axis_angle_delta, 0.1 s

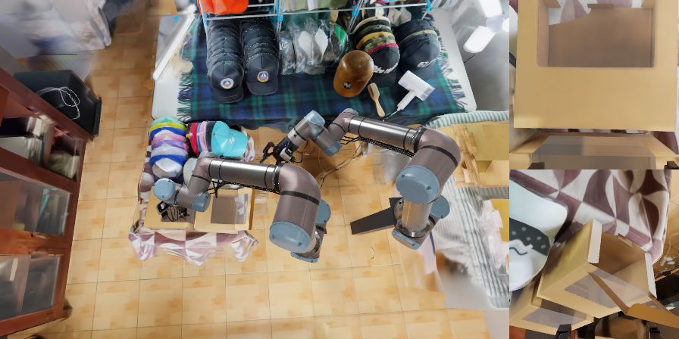R 215 450 270, -45 68 -57, -83 -55 -1, 57. L 68 812 211, -1 -4 -100, -100 9 0, 87. Camera -180 516 1456, 31 -1 -95, -5 -100 0

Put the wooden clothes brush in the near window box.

left position: -0.9 -0.4 -7.4; rotation: -0.98 0.03 -0.20 2.1; gripper: 8.8
